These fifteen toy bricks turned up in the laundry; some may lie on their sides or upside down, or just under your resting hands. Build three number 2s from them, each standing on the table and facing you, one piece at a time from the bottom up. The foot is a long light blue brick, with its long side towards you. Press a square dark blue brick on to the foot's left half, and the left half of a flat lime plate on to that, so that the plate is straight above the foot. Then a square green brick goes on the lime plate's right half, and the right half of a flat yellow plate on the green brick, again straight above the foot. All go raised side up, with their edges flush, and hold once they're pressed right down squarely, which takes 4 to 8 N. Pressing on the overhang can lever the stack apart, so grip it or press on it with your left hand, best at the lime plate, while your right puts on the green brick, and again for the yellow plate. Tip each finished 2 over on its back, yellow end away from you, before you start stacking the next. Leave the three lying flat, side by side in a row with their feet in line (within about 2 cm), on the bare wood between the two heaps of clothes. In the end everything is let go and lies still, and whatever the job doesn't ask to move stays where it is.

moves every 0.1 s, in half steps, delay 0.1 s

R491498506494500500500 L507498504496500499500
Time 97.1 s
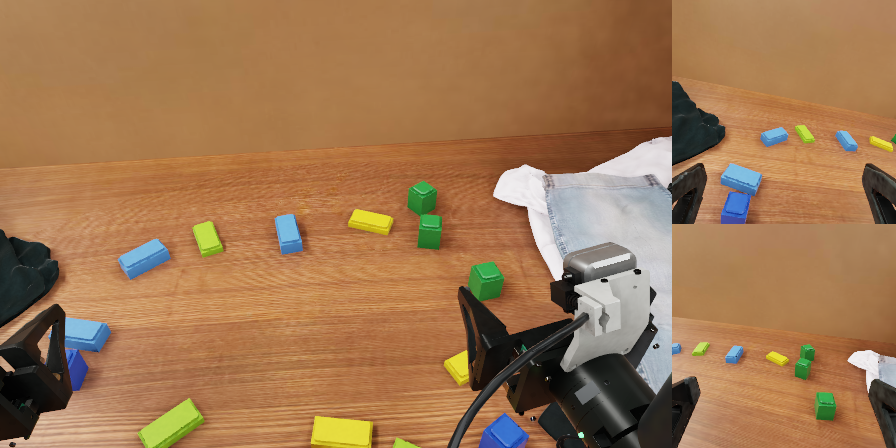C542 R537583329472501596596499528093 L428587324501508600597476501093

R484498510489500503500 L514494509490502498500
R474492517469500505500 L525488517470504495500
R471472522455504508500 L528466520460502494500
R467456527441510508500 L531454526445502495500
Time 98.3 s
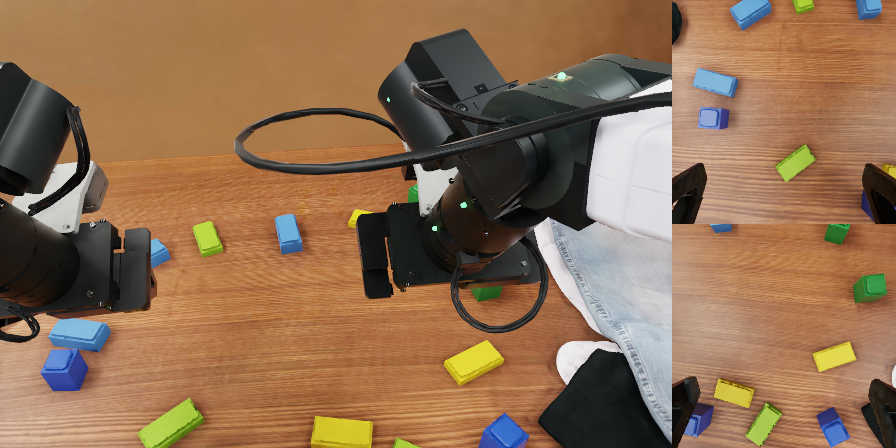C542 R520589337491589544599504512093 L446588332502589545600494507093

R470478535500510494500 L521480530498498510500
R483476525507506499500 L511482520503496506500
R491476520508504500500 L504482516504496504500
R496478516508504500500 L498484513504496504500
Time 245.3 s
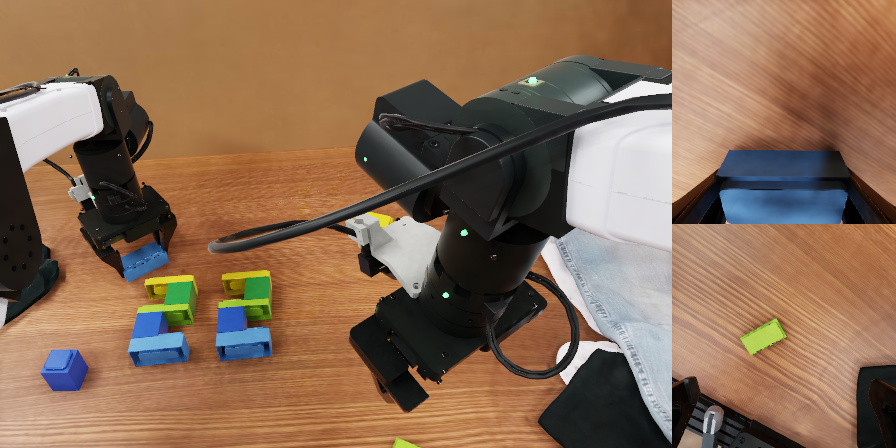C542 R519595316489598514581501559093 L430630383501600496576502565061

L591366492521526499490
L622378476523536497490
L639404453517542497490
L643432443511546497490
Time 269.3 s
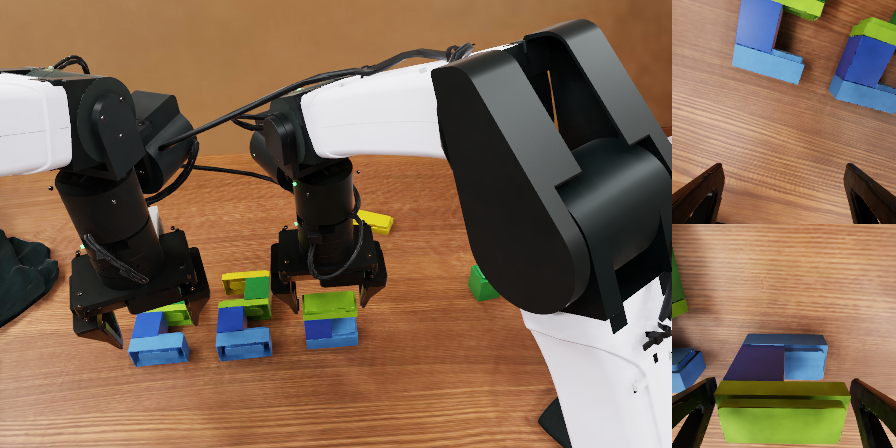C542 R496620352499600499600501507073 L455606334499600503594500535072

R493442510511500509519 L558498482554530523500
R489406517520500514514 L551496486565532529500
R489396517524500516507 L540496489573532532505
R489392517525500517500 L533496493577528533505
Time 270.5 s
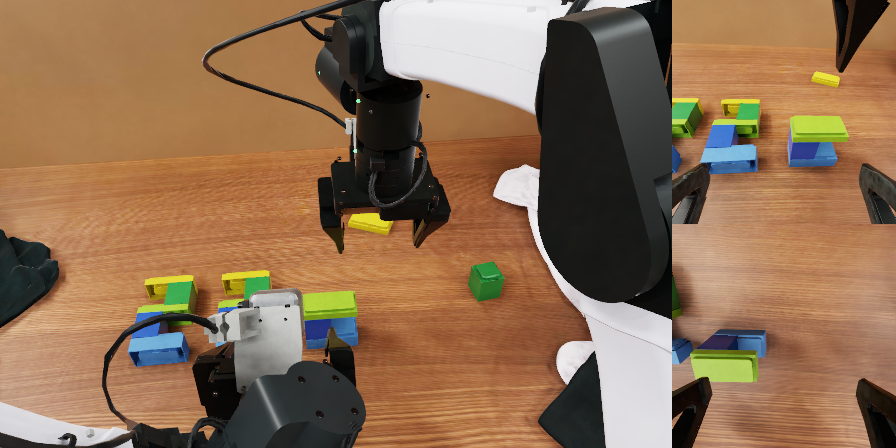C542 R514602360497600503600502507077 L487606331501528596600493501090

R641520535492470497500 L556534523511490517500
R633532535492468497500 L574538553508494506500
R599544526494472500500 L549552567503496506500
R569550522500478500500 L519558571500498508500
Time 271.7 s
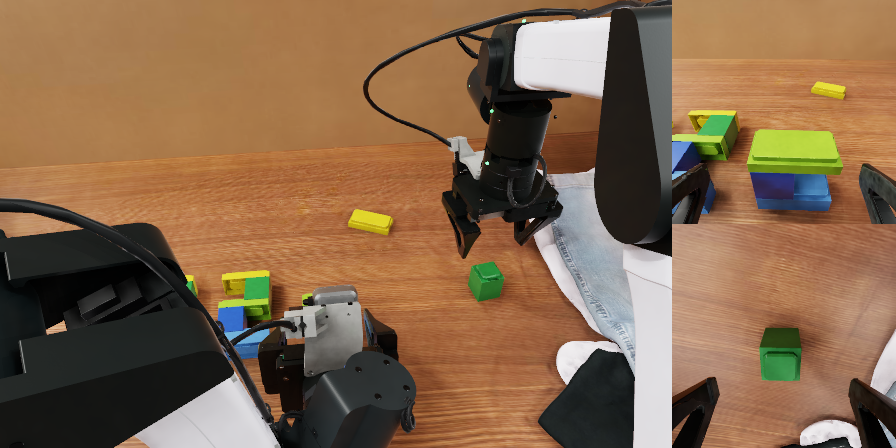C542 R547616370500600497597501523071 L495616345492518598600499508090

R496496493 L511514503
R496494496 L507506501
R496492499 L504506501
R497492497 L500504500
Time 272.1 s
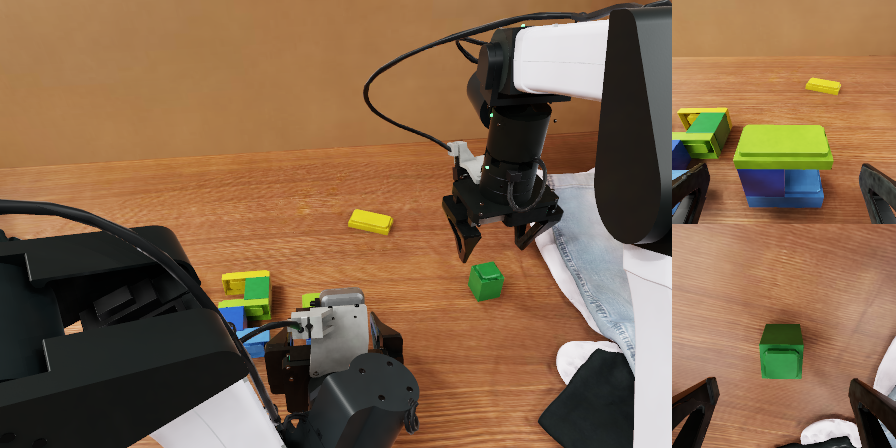C542 R547617369500600496597501523071 L497617345494519598600499506090

R497492500
R497492500
R497492500
R497492500
R500492500
R500492500
R499492501
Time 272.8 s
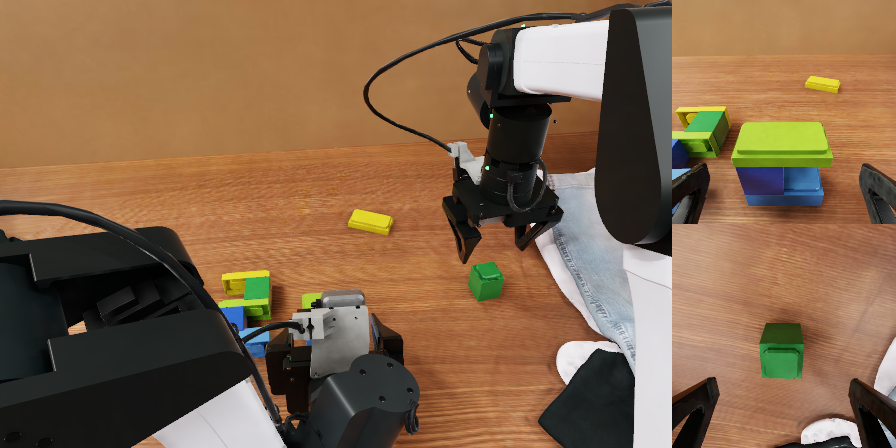C542 R547617369500600496597501523071 L497617345494519598600500506090

R499494501
R499498501
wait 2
R497512497 L498506510506498500500
R494524497500498500500 L497512523513498502500
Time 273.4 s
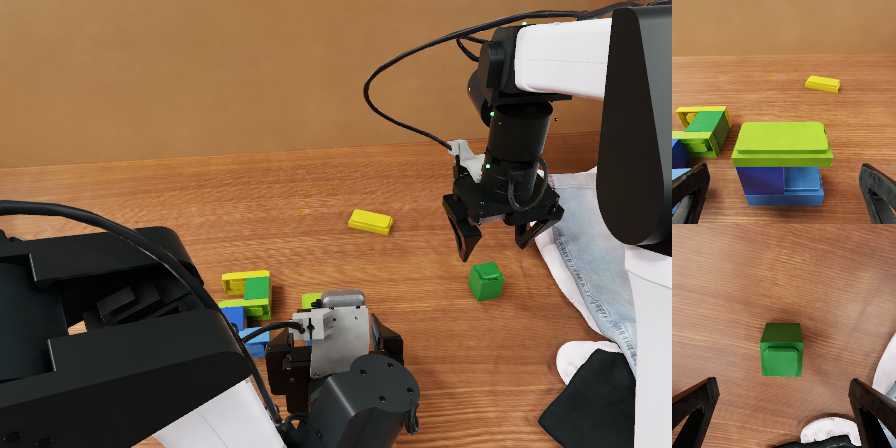C542 R547616369500600497597501523071 L497617345494519598600499506090

R494544494501498501500 L494520531516498504500
R496560496504498501500 L491528531514498511500
R496554493 L496518518508500514500
R496540493 L501508507501502513500
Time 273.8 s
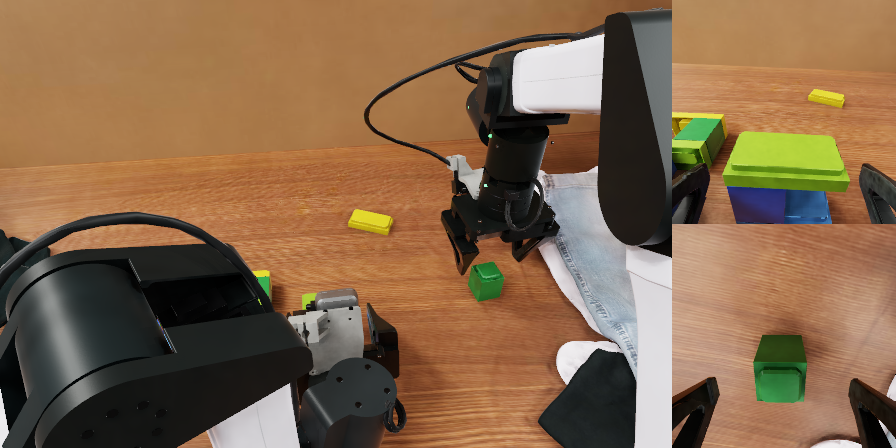C542 R547623369500600499597501523071 L496620350492510599600496508090

R496520499 L504498501501502507500
R496514501 L506496500
R496512499500498500488 L504496501500502500492
R494514500500498500488 L503500500500502500492
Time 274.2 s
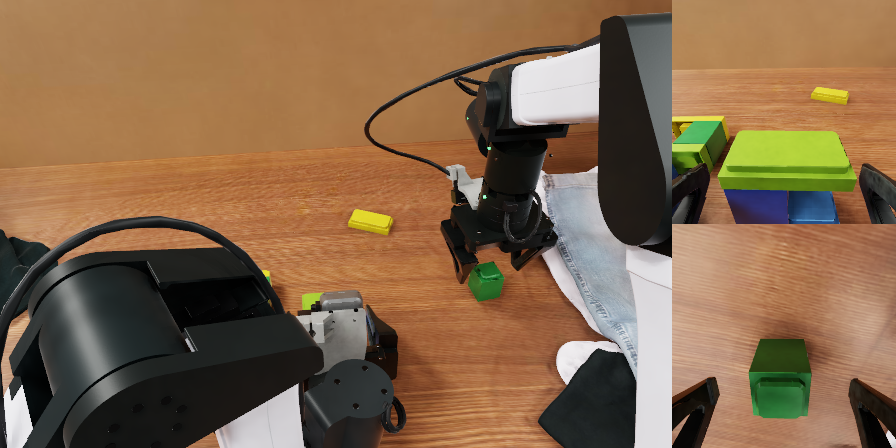C542 R547625368500600500597500523068 L496621351492509599600501508088

R496512499499498501484 L503500500501502499488
R496510499499500501489 L503500500501502499492
R497510500500500500480 L501502499500502500487
R500510500500500500485 L501504499500502500490
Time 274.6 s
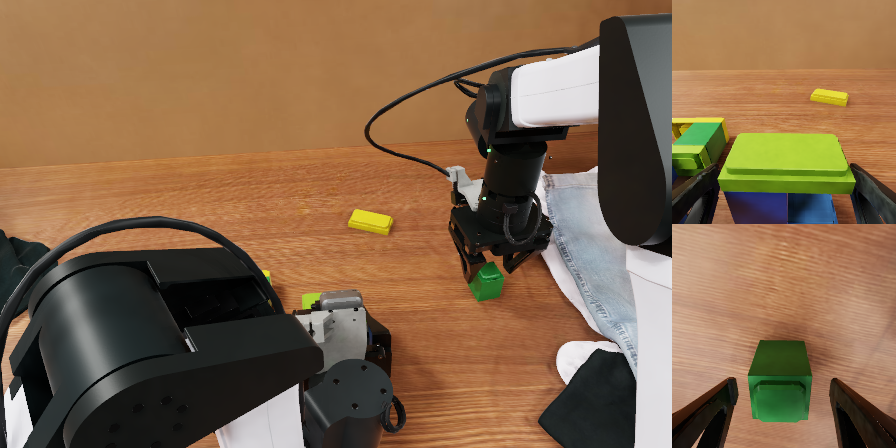C542 R547626369500600500597500524046 L496620351492509599600500508073

R500510497497500500478 L500504500500500500481
R500508497497500500485 L499504499500500500485
R496472504504500501490 L499504499500500500490
R493436510508498503490 L499504499500500500491
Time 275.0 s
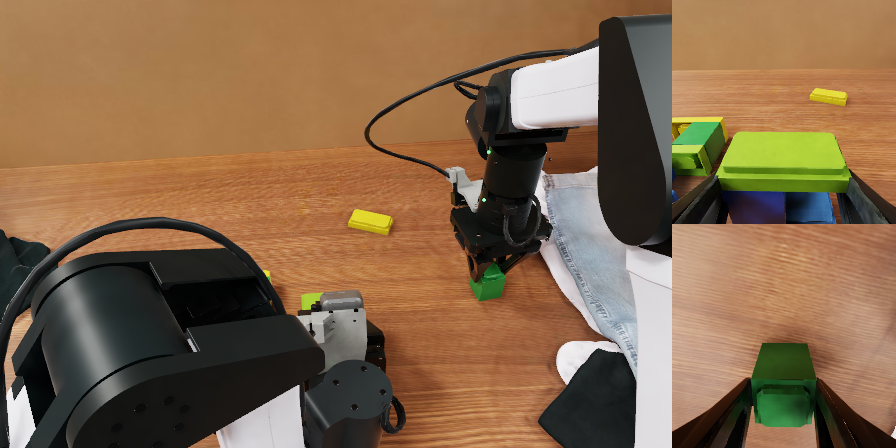C542 R547626369500600500597500524031 L496620351492508599600500508061

R482394507508500503490 L499504499499500501491
R470358512513500504490 L499504499
R442336506518506504490
R421334494520512506490
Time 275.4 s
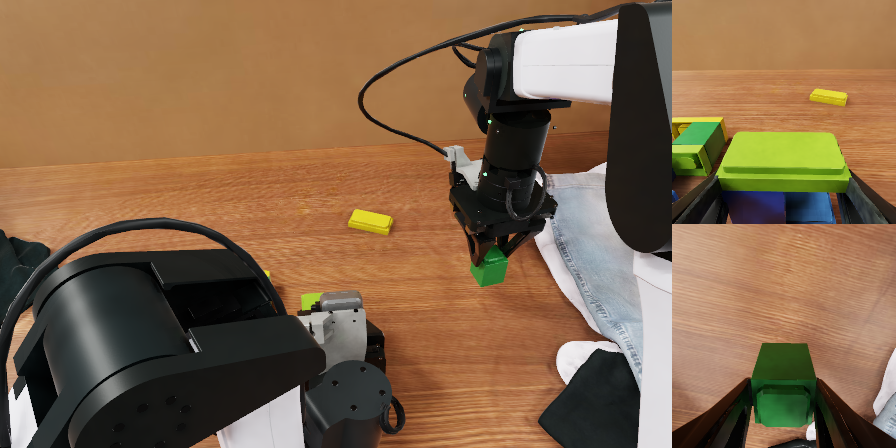C542 R544613366499600498597501525030 L496620351492508599600500508061

R391366475515520507490
R373400465513526510490
R373448459506532509490
R379478459504536507490
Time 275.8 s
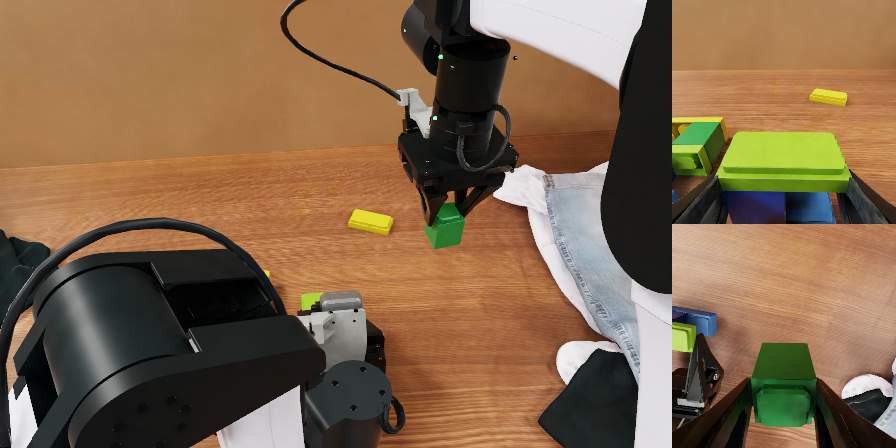C542 R526594360497600504597502523030 L496620351492508599600500508061

R393508468501534504490
R404526471500528503490
R434552481497524500490
R459574487492518497490
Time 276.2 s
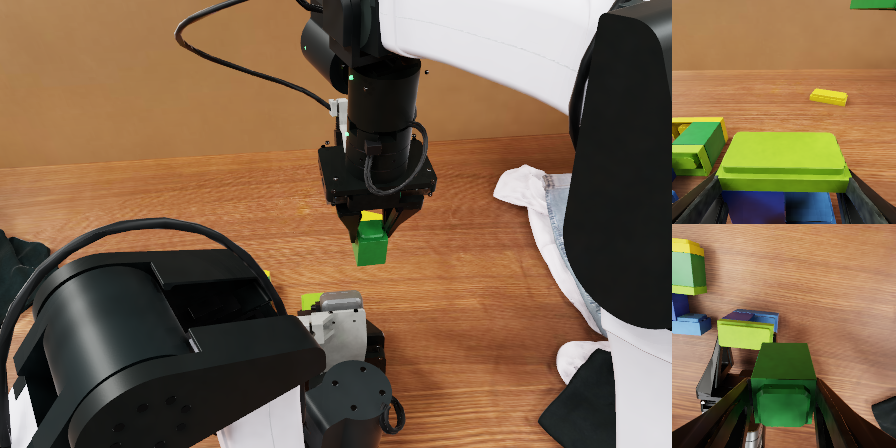C542 R506595354494600506599505514030 L496620351492508599600500508061

R480572494490514496490
R490564496490512493490
R496544496492508494490
R497528497494506497490
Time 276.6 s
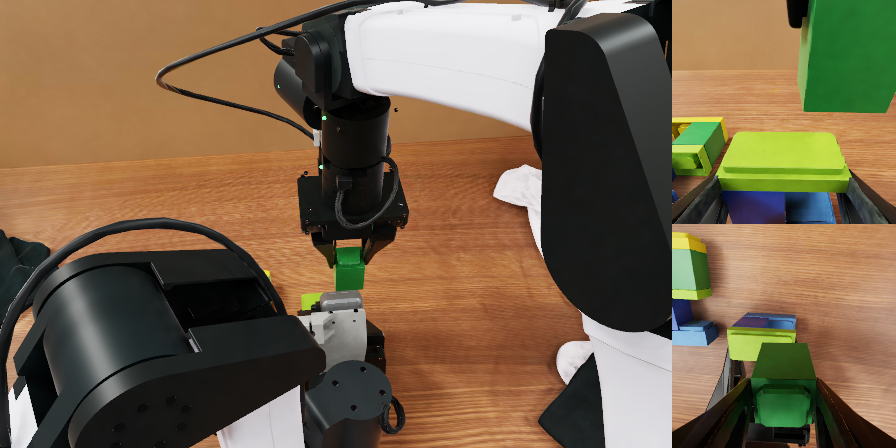C542 R502602353495600504599505510030 L496620351492508599600500508061

R500522500496506496490
R501522501496504496490
R501520501496504496490
R501520501496504496490
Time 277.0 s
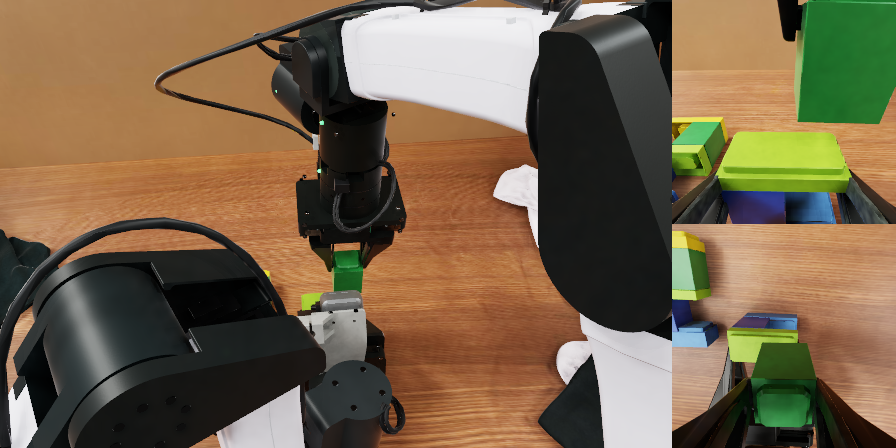C542 R502603352495600504600505509031 L496620351492508599600500508061

R501518501496504496490
R501512501
R501504501
hold
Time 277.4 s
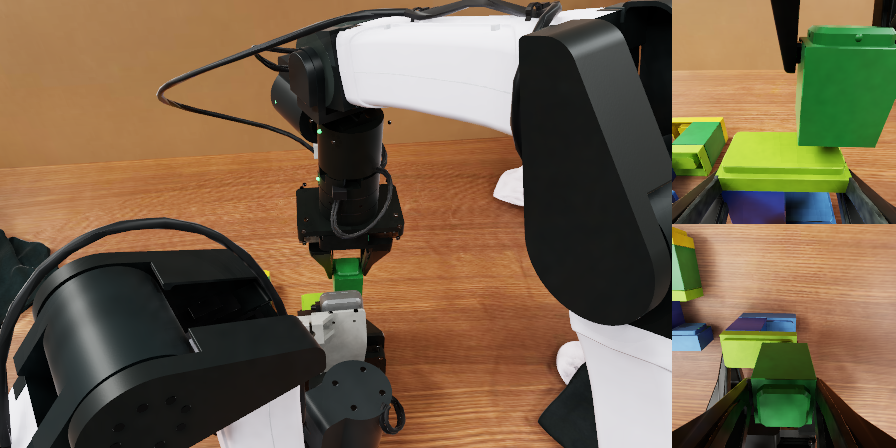C542 R502606352496600502600503507031 L496620351492508599600500508061

hold
hold
R497500500
R496502499
R493504499
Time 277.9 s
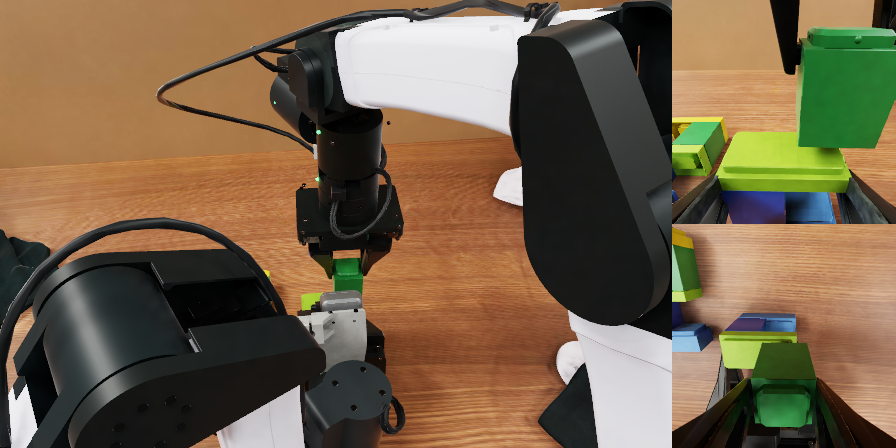C542 R502606352497600502600503507031 L496620351492508599600500508061

R494506497
R496508499500498500490
R497508497
R500508497
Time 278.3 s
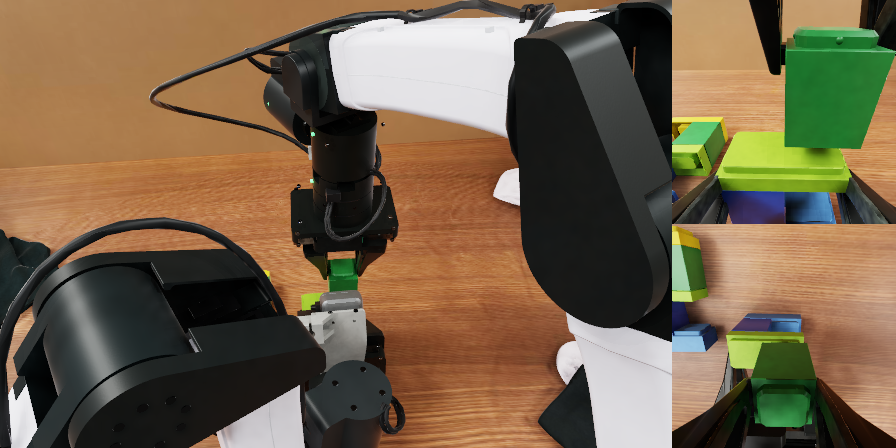C542 R500606352496600503600503507031 L496620351492508599600500508061

R501508496
R501508496
R501508496
R501506499
hold
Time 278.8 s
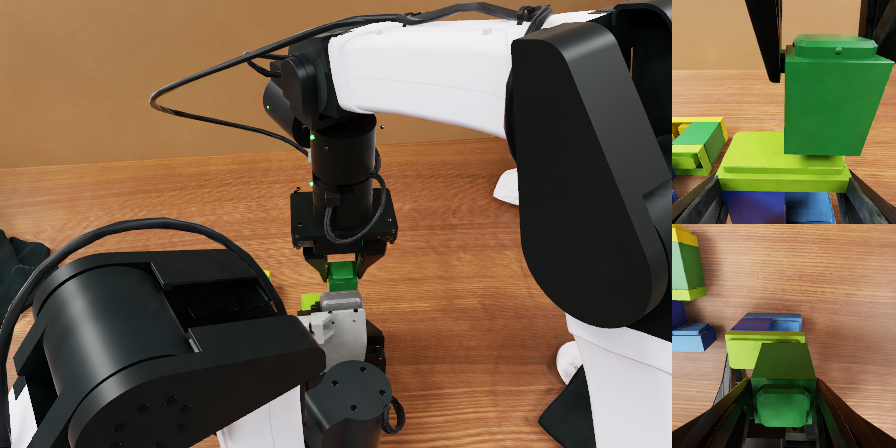C542 R500606352497600502600503507031 L496620351492508599600500508061

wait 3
R500504497499500499490
R500508497
R500510497496500499490
R500510497
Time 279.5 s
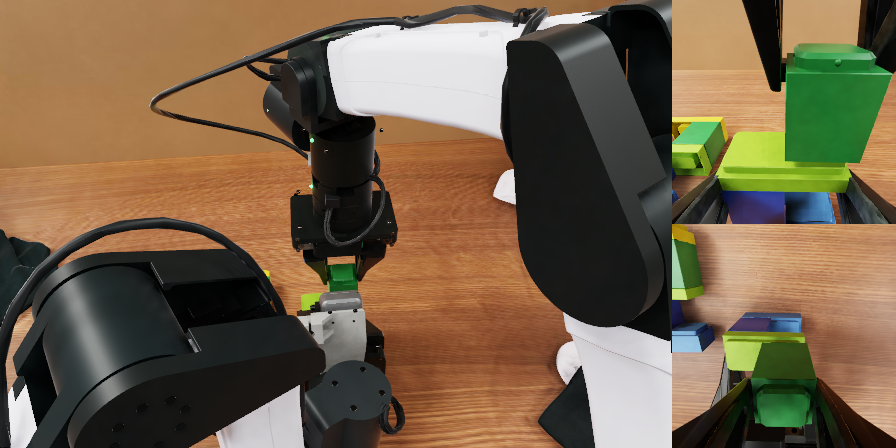C542 R500607351497600502600503507031 L496620351492508599600500508061

R499508499
R499508499496500499490
R500510497
R500514497494500497490
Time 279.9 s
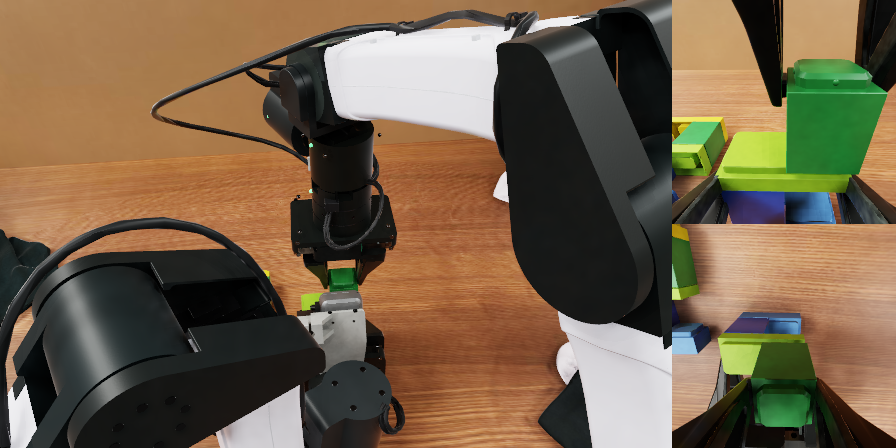C542 R500609351498600500600502507031 L496620351492508599600500508061

R501518496494500497490
R501524496493500496490
R501522496493500496490
R501518496493502496490
R503522494493502496490
R503528497494500497490
R503528494493500496490
R503528494493500496490
R503528494493502496490
R503528494493502496490
R503528494493500496490
R503528494493500496490
R503528494493500496490
R503528494493500496490
R503528494493500496490
R503528494493502496490
R503528494493500496490
R503528494493500496490
R503528494493500496490
R501512499497500497514
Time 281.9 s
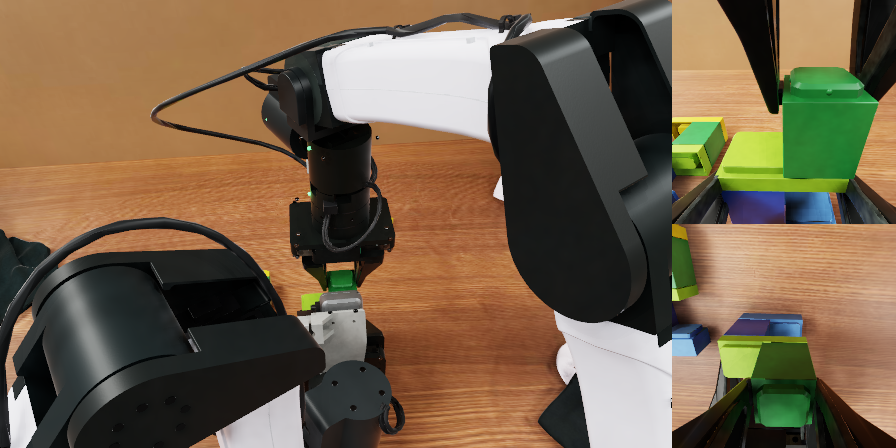C542 R500610351498600500600502507031 L496620351493508599600500508061

R499496501500500500509
R500494500500500500515
R499488501501500501509
R499488501501500501505
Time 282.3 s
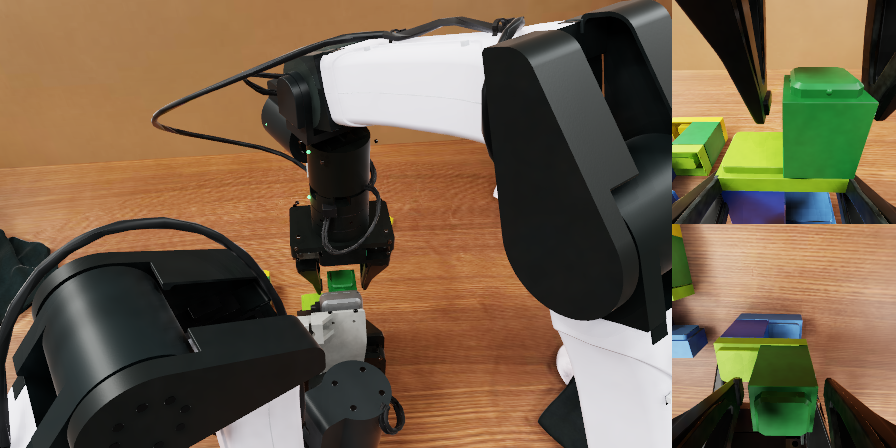C542 R500611351499600499600501507046 L496620351493508599600500508061

R499488501
R500488503
R500488503
R496450507513498507523
R493412513522498514523
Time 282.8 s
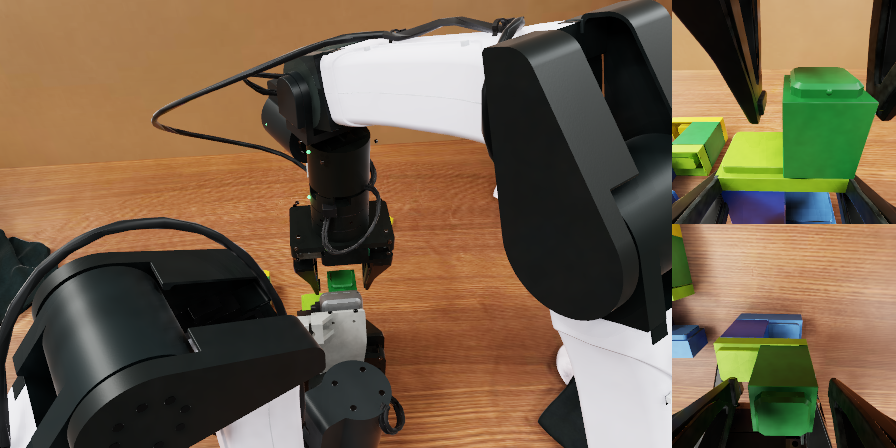C542 R500611351499600499600501507054 L496620351493508599600500508061

R493402513524498516511
R494402511524498516500
R494420508517498511500
R499438504510498507500
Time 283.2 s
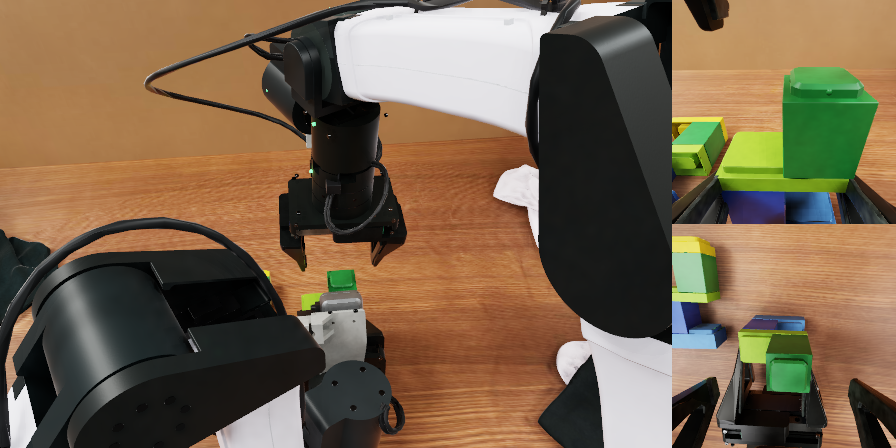C542 R500601352494600507600506508071 L496620351493508599600500508061

R505468528508506503500
R514492551507512501500
R517500592516522502509
R524510625520532500509
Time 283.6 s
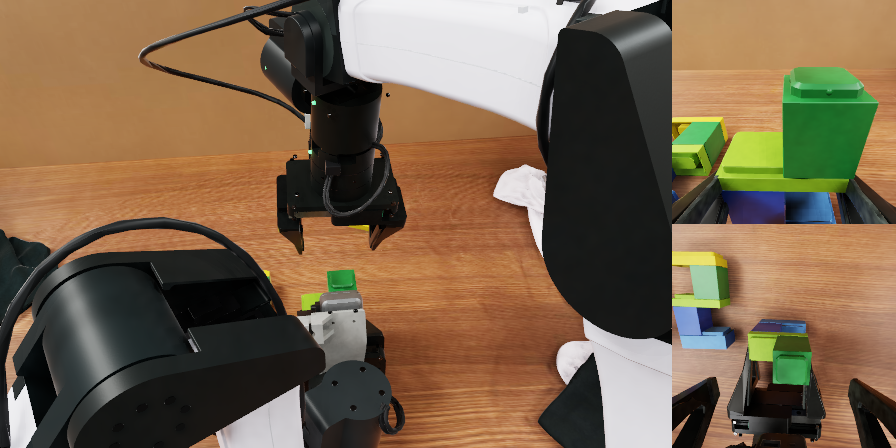C542 R499598355493599510600507507073 L496620351493508599600500508061

R530510653527540502516
R534506663530546502512
R532518656527546499509
R527534645524544496500
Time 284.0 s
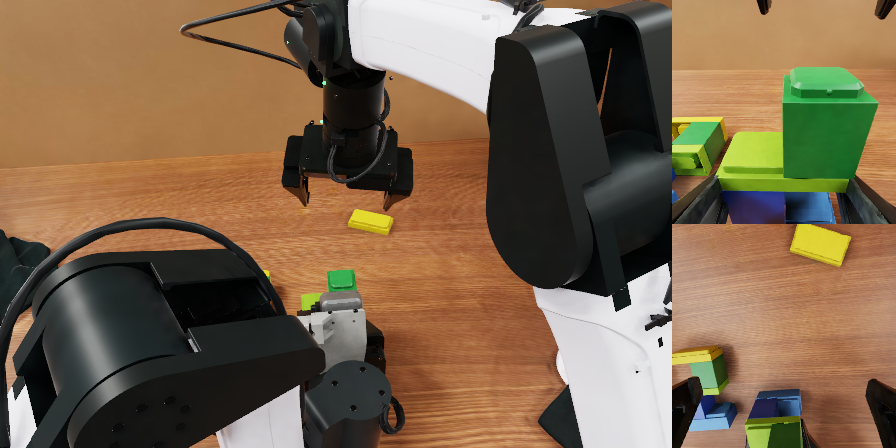C542 R502601379495597523599508490091 L496620351493508599600500508061

R528542629520540497500
R536542619517538497500
R547562583504530493500
R553586546492524489500
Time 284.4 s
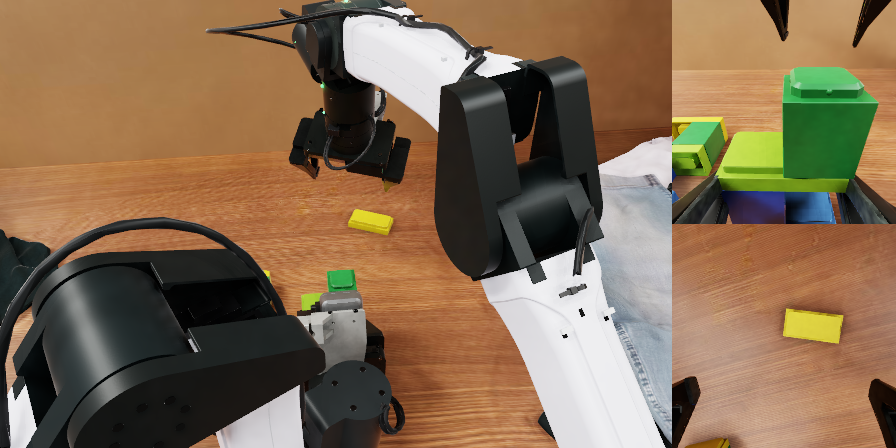C542 R505609398501595532596508474093 L496620351493508599600500508061

R541576522490516490500
R525552517494510494500
R517514514501508499500
R513492516506506500500
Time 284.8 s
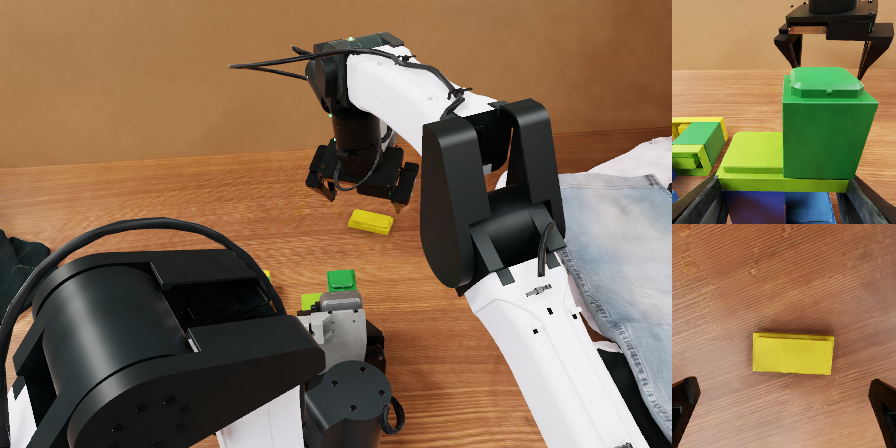C542 R509622401508597525595501468093 L496620351493508599600500508061

R514490514506506500500
R514490514506506500500
R514490514506506500500
R514490514506506500500
R511490511506506500500
R507492510
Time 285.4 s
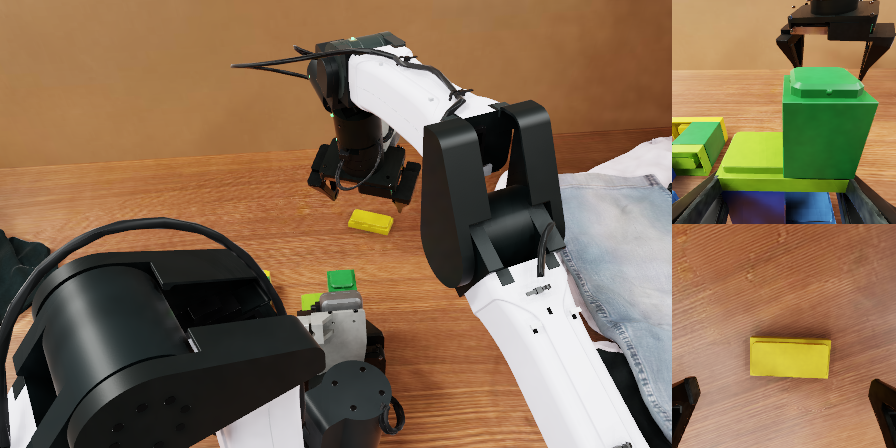C542 R510622402508596526594501466093 L496620351493508599600500507061

R503494506
R500494503
hold
R500504497
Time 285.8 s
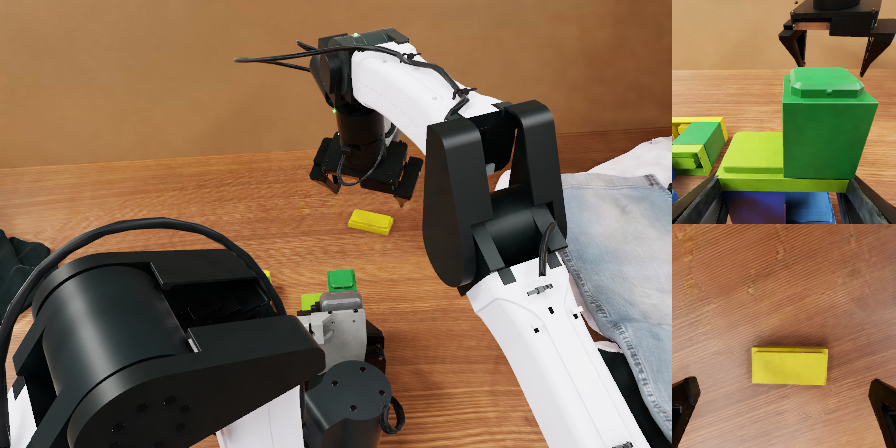C542 R511621403508596528594502465093 L496620351493508599600500507061

R500504497
R500504497
R500504497
R500504497
R500504497
R500504497
R500504497
R503514497
R504524499
R506546497496500499500
R507554496
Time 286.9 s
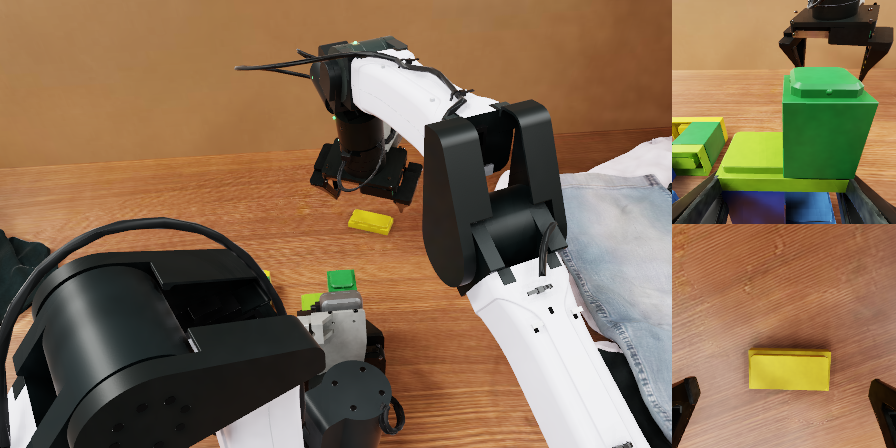C542 R511624403509596527594502465093 L496620351493508599600500507061

R507552496
R507544490
R503518497
R501508499
